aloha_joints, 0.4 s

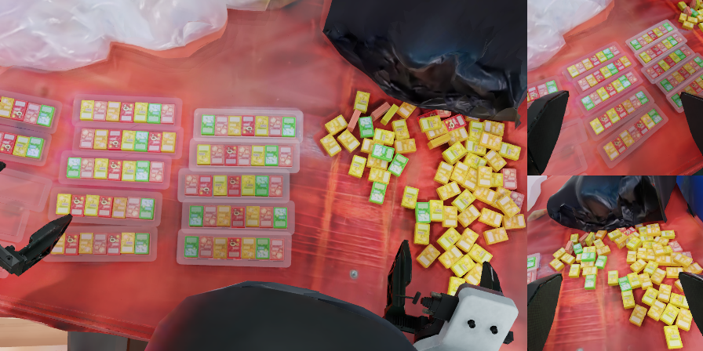R joints 24 -14 17 -32 17 11 -7, 213 -132 132, 92 10 -39, 4 -99 -16, 82. L joints 18 18 57 -39 -4 45 -78, 152 276 180, 74 -32 -59, -36 -93 5, 82. Camera 103 27 799, 21 6 -98, 29 -96 0
[0.318, 0.322, 0.998, -0.681, -0.066, 0.794, -1.354, 1.00, 0.415, -0.245, 0.290, -0.567, 0.300, 0.185, -0.129, 1.00]

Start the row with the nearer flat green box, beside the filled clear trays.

[0.318, 0.322, 0.998, -0.681, -0.066, 0.794, -1.354, 1.00, 0.002, -0.215, 0.385, -0.303, 0.578, 0.481, -0.411, 1.00]
